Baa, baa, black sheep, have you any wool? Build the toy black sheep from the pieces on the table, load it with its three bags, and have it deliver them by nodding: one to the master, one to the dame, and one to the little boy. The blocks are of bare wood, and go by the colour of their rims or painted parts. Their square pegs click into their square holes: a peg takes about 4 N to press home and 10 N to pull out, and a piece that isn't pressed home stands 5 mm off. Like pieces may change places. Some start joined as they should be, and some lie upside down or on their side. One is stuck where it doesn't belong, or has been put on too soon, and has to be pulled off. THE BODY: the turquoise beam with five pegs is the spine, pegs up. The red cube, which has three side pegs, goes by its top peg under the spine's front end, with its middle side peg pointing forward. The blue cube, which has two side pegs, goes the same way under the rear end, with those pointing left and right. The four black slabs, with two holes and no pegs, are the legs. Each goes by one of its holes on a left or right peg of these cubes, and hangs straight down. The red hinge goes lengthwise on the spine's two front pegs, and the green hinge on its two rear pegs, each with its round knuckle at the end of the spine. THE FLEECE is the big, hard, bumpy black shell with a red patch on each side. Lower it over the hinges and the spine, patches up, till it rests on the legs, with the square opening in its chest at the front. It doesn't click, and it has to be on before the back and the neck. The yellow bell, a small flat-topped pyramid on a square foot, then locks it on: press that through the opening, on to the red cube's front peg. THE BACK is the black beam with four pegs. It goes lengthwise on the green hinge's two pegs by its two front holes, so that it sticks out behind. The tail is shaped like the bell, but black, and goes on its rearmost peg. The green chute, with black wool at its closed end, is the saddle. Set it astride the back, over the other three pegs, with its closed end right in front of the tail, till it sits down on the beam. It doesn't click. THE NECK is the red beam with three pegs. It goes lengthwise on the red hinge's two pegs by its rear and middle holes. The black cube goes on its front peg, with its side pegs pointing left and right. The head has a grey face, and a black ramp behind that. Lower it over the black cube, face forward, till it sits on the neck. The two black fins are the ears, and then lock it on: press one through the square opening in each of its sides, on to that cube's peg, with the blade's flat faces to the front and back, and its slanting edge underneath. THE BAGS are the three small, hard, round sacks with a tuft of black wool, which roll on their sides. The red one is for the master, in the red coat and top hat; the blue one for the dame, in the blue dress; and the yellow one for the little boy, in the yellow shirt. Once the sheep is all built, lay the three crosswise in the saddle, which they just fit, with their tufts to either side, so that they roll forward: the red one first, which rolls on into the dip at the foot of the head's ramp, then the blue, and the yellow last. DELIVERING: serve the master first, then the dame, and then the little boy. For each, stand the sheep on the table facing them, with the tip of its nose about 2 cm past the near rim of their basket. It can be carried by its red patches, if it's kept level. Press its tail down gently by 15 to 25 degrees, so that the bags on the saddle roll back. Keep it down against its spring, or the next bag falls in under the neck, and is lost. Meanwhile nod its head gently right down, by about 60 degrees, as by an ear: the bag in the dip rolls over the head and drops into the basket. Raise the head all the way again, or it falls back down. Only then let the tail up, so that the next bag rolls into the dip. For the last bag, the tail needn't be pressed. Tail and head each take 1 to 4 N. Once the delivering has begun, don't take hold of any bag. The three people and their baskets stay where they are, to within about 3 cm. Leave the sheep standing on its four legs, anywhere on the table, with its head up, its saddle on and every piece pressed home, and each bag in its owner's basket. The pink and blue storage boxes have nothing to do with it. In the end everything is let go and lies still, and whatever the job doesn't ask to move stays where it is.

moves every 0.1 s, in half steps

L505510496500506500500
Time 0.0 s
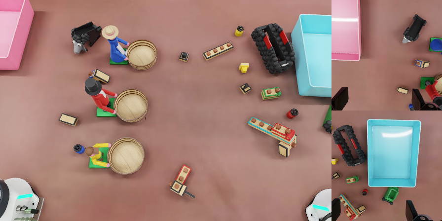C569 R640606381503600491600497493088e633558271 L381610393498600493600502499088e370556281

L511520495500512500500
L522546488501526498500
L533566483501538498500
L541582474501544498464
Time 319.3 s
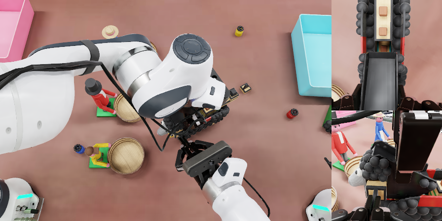C569 R508687296458550575587500549006e603627168 L510682313502600501549500413050e415566260

R496494521504498501495 L515502469
R495492523502496497495 L515502467
R496490521502498494495 L516502465
R496490521499502490495 L518502462
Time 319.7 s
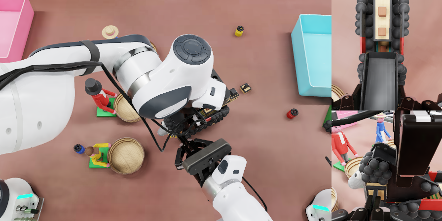C569 R507687298457550575587500550006e602630168 L510682313502600501548499413050e415566260

R495490518501506491495e460436524 L520502458
R494490520502510489495e453416531 L522502457497496498490
R494492520503512495495 L521502454
R493492522504510498495 L523502451
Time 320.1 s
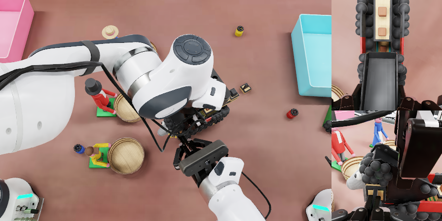C569 R507687298461550577588496548006e601627169 L510682313502600501548499413050e415566260

R493492524505506503495 L525502447
R492492526506502506495 L528502444497496498490
R493492529503500507495 L529502442497496498490
R492490531503498507495e482536505 L531502439495496497490
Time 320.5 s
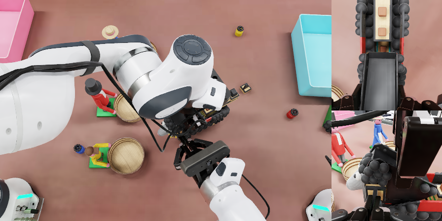C569 R507687298459549577588498548006e601626169 L510682313502600501548499412050e415566260

R491490532499498504495 L530502436495496497490
R491488535498498503495 L533500433495494497490
R490488537497500501495 L535500429495494497490
R489486538497504498495e465486517 L536500428495494497490
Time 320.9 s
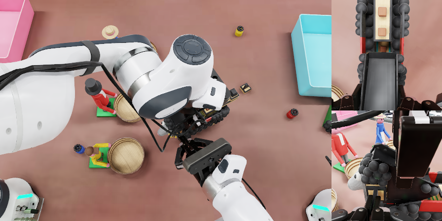C569 R507687298456550575587501550006e602629169 L510682313502600501548499413050e415566260

R500500500500500500495 L500500500500500500490
hold
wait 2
R501500498 L499500502
R502500497 L498500503
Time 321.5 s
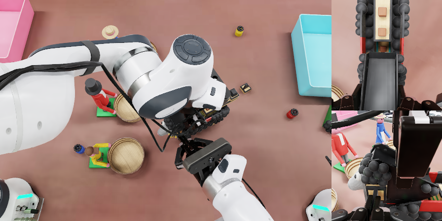C569 R507687298456550575587501550006e602629169 L510682313502600500548499413050e415566260

R503500495 L497500505
R503500495 L497500505
R503500495 L497500505
R503498495 L497500505
R503498495 L497500505
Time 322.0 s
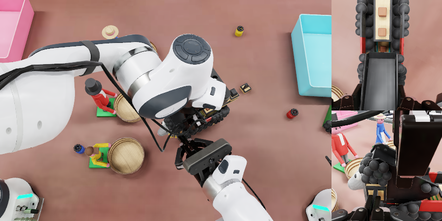C569 R507687298456549575587501550006e602629169 L510682313502600500549499413050e415566260

R503498495 L497500505
R503498495 L496500507
R502498497 L496500507
R502498497 L496500507
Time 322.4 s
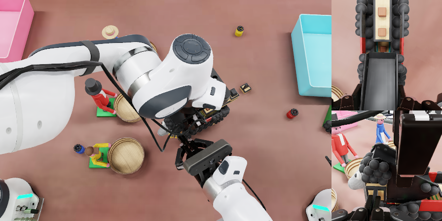C569 R507687298456549575587501550006e602628169 L511682313503600500548499412050e415566261

L496500507
L496500507
L496500507
L496500507
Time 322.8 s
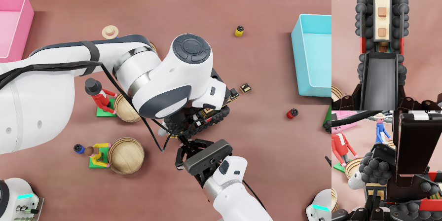C569 R508687297456549575587501549006e601627169 L511682313503600500549499413050e415566261

L496500507
L496500507
L496500507
L499500502
L501500498
L501500498500500500514
L501500498500500500514
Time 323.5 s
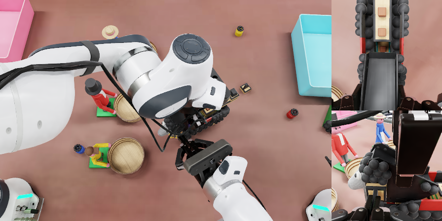C569 R508687297456549575587501549006e601627169 L511682313503600500549499413053e415566261

L501500498500500500514
L502500497500500500508
L502498494
L504496491
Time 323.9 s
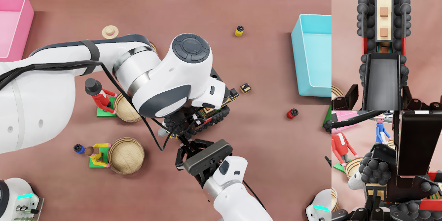C569 R508687297456550575587501550006e601627169 L510682313503600500549499413064e415566261

L503496492
L503496495
L502496497
L501496498
L501496498
L501496498
L501496498
L501486498
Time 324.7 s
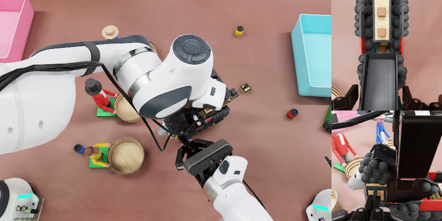C569 R508687297456550575587501550006e601626169 L511682313503600500548499412064e415566261

L499478497
L497458498
L492438497
L503422509502498497463
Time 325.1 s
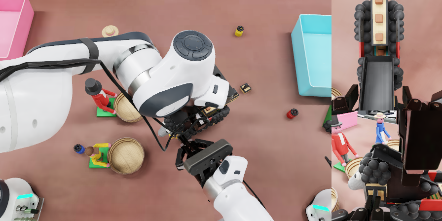C569 R508687297456550575587501550006e602626169 L513678313505600500548497412063e414565261

L516414523508498491463
L511432524509496494465
L521472533511496495482
L533510544512496493500
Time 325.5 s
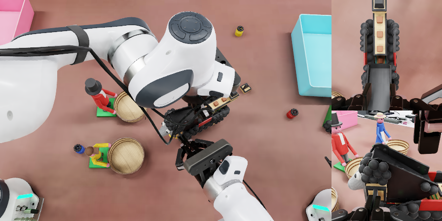C569 R508687297456550575587501550006e602626169 L517668315512599502548496412027e411563261

L552536556513496492500
L545540549511496495500
L551548553509496494500
L562552555508496491500
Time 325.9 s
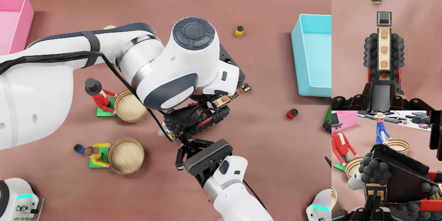C569 R508687297456550575587501550006e602626169 L523672321516598507549498413027e416567261

L573556560509498489500
L557546548506500492500
L559548549507500490500
L564550552507500490500
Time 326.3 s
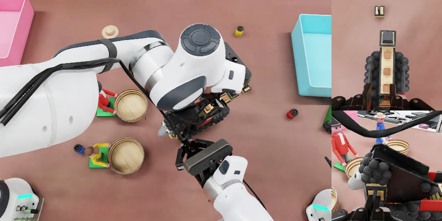C569 R508687297456550575587501550006e602626169 L531678327521597512551499414027e423573263

L571552556509500487500
L555544544506500492500e541548532
L558548546507502490500e542556535
L563550549505500489500
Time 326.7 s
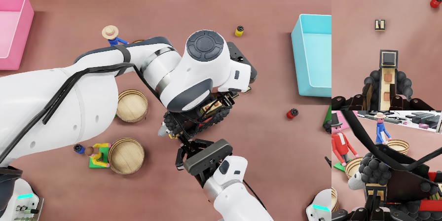C569 R508687297456550575587501550006e602626169 L539684332527595515551499414027e428579266

L571552559509500487500
L555544548506500492500
L560550547507500490500
L566552549506500487500
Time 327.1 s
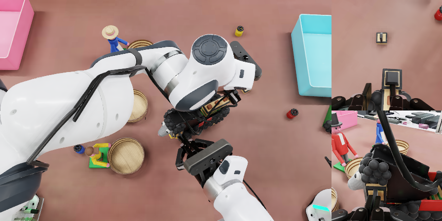C569 R508686297456550575587501550006e602626169 L546689338531593519552500414027e433586269

L575554557507500486500
R498504499 L564544552506500487500
R498506496 L565542555507500486500
R492514490 L563542556509500487500
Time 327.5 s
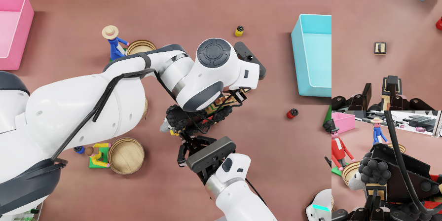C569 R509683300457548577588501548006e602626169 L553693341535591520552499414027e437593271

R487522484 L562548558509500487500
R483530479494496498495 L560550559509500487500
R477536473492494497495 L557550559509500487500
R471544468488494497495 L551546558509500487500
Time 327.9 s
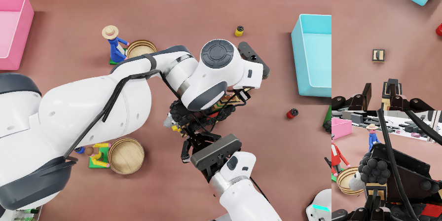C569 R512680302459545579588500547006e602626169 L557696343537590521551499414027e439598273

R464552464488492497495 L548544558509498487500
R460556459485492497495 L545544556509498487500
R460556459485492497495 L536554548507498490500
R462556460485492497495 L532560543507498493500
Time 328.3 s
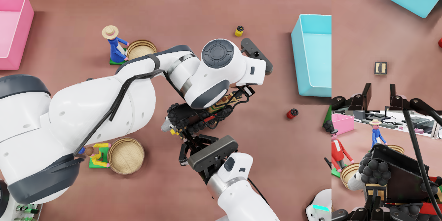C569 R509684298457549576587501549006e602626169 L562697348542588525552500414027e441603275

R478534478494496498495 L525558531503500495500
R494506501 L522538522
R499498509 L516518515
R499498509 L511508512
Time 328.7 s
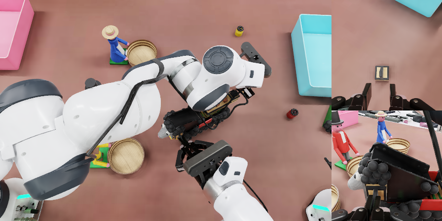C569 R508687296456551574586501550006e602626169 L564702350543586526551501414027e443609277

R499498509 L505506511
R500498507 L502510508
R501498506 L500514507
R502498504 L499512504
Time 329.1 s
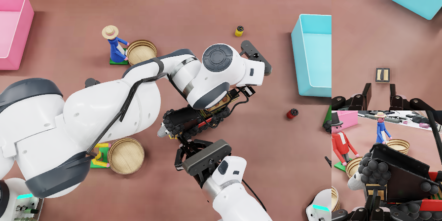C569 R507687297457550575587501550006e601626169 L565702352543586526552500415027e443610278

R503498502 L502508501
R503498502
R503498502
R503500502
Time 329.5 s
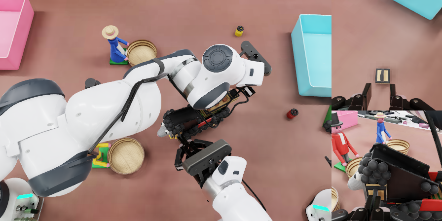C569 R507687297456550575587501550006e601626169 L565703352544586526552499415027e443611278

R503500502 L497498498
R503500502 L497500498
L494500498
L496500499
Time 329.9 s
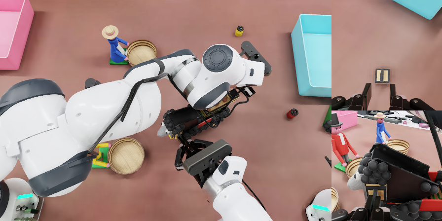C569 R507687297456550575587502549006e601626169 L565703352544586526552499414027e443611278

L496500499
L496498499
hold
hold
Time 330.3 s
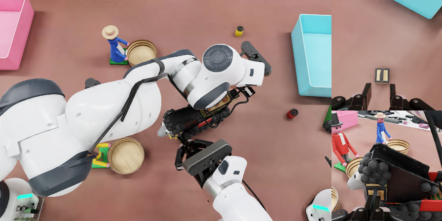C569 R507687297456550575587501550006e601626169 L565703352544586525551499414027e443611278

hold
hold
hold
hold
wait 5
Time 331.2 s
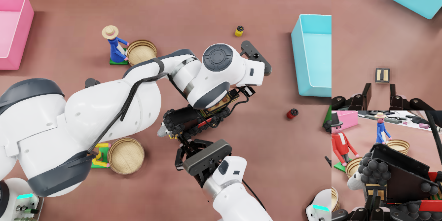C569 R507687297456550575587501550006e601626169 L565703352543586525552499414027e443611278

hold
hold
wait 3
L514520507503500499500
L526540515
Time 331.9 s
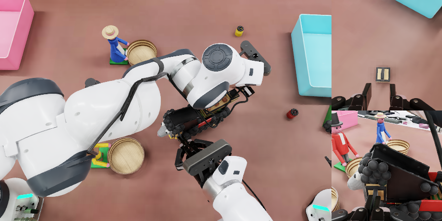C569 R507687297456550575587501550006e601626169 L565703352543587525552499414027e443611278

L536558522
L546570528
L545564530
L542552528505498496500
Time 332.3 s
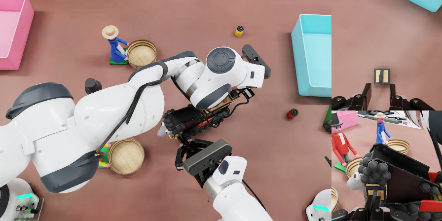C569 R507687297456550575587501550006e601626169 L567710353542587525550500413027e444620280

L533536522503496495500
L528522516503496495500
L523516513502494497500
L518514509502494497500
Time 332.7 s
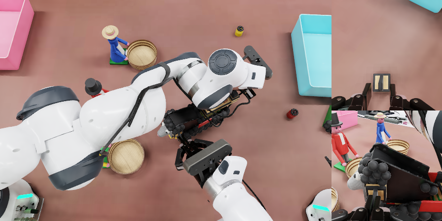C569 R507687297456550575587501550006e601626169 L569713355543587525550501413027e444626282

L515514510502494497500
L513514509502494497500
L511514509502494497493
L511512509502494497493
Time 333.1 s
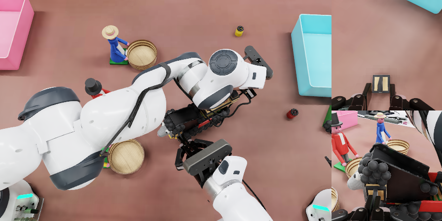C569 R507687297456550575587501550006e601626169 L570713355543587525550501413023e444628282

L509512508502494497494
L510512507
L511506505502498497481
L512498501503500499481
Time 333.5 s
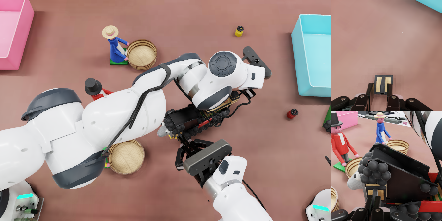C569 R507687297456550575587501550006e601626169 L570716356543586527552500415012e444631283

L510494499503502499482
L508490498501502498495
L505490496500500500495
L501492498500500500495
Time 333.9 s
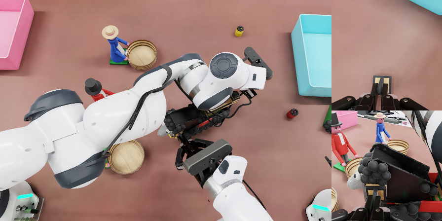C569 R508687297457550575587501550006e601627169 L571715356543586527552501414006e444632283

L499494497
L498496499
L497498498
L497498498
L497498498
L497498498
L497498498
L497498498
L494488501497500501495
L492480502496498502495
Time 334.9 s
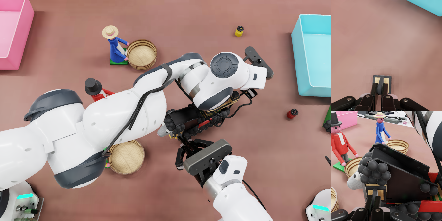C569 R508687297457550575587501550006e601627169 L571714356543586527552501415006e444632283

L480464508492494502495
L470450513488490504495
L444454523477480506495
L421464532468472508495
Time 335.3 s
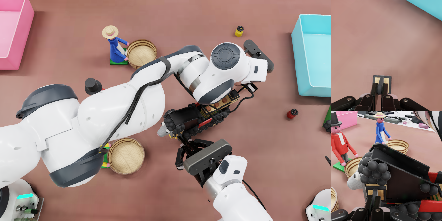C569 R508687297457550575587501550006e601627169 L568709358540588526557498418006e443626284

L432478527472476506495
L427486524469474503495
L422490516463470502495
L415488509457466503495
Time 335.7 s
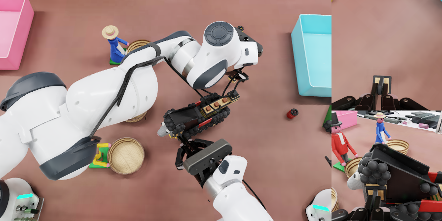C569 R508687297457550575587501550006e601627169 L556706363533593519568491427006e441617286

L409482507455464503495
L410474502455464503495
L412470495455464503495
L416470485454464501495
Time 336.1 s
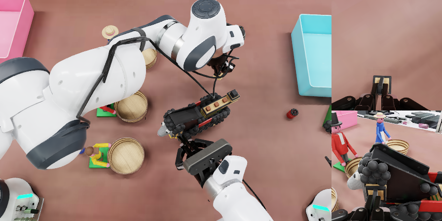C569 R508687297457550575587501550006e601627169 L542704365526597505581482444006e437608289

L418470479454464501495
L422472472454464501495
L424472469452464500495
L428470464452464500495e453442527
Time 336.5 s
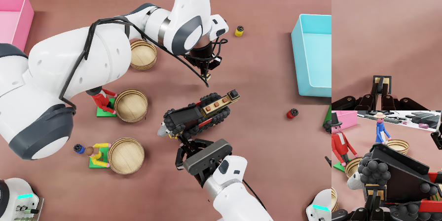C569 R508687297457550575587501550006e601627169 L529701362522597489590476465006e432600292

L429468462453466498495
L434466459453466498495
L436466455453466498495
L439466450453466498495
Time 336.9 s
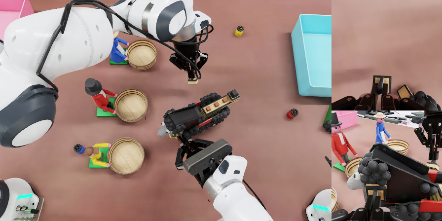C569 R508687297457550575587501550006e601627169 L518697357521594472596474486006e426594295

L443466448453466498495
L447468446452466497495
L450466445452466497495
L454468446452466497495
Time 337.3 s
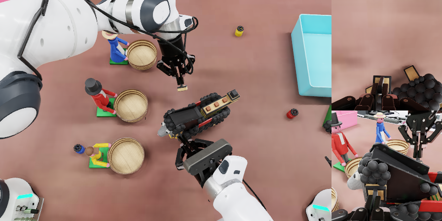C569 R508687297457550575587501550006e601627169 L508694349524586455597477507006e421588297

L457466445452466497495
L460466445452466497495
L463466444452466497495
L464466445452468497495
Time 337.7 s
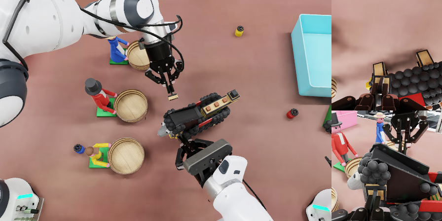C569 R508687297457550575587501550006e601627169 L499692339528574439595485526006e416585298

L466466446453468495495
L473466451456470495495
L477466458460472495495
L485468468466474494495
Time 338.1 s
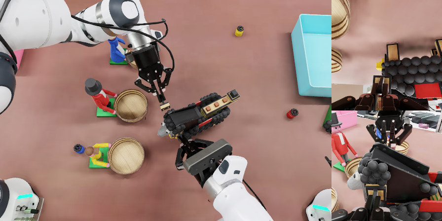C569 R508687297457550575587501550006e601627169 L492690330534560428592495539006e413582299

L498472484478480493495
L507474490483482493495
L513474492486484493495
L514472493487484491495
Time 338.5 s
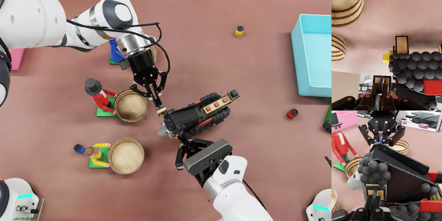C569 R508687297457550575587501550006e601627169 L490688326537554424590500544006e411581300

L515474496488486492495
L514476500489486491495
L518478502494488491495
L522480503496488492495
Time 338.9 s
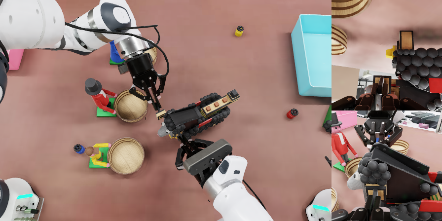C569 R508687297457550575587501550006e601627169 L489688323538550422589502545006e410580299

L526480505497488491495
L525482509498490492495
L523484515499490490495
L521484519501490491495
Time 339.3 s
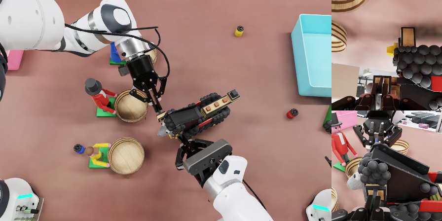C569 R508687297457550575587501550006e601627169 L490687321538549422589502545006e410580299

L520486520501490491495
L520486520501490491495
L520486520501490491495
L516488520500490493495
L511494517502494494495
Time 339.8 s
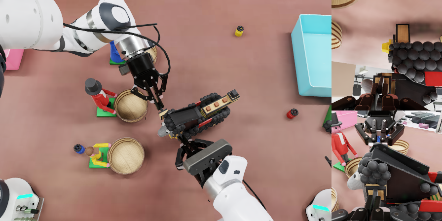C569 R508687297457550575587501550006e601627169 L492685323542548423588501548006e410579299

L507500512
L505504503
L503504499
L502504497
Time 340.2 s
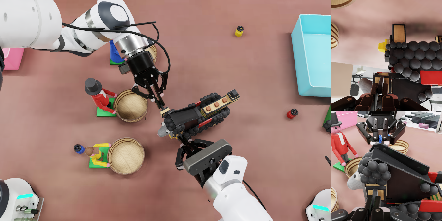C569 R508687297457550575587501550006e601627169 L493685324544548424587500550006e409579299

hold
hold
hold
hold
